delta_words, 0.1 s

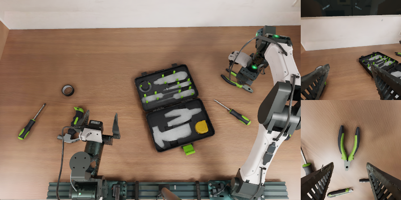R 390 819 419, 1 100 5, 60 -4 80, 77. L -181 690 206, 13 8 99, 99 5 -13, 94. Camera 886, -2 93 35, 100 2 0

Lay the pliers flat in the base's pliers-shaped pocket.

R left 1 down 7 near 1 tipnear 1 cw 1 open 1 L right 0
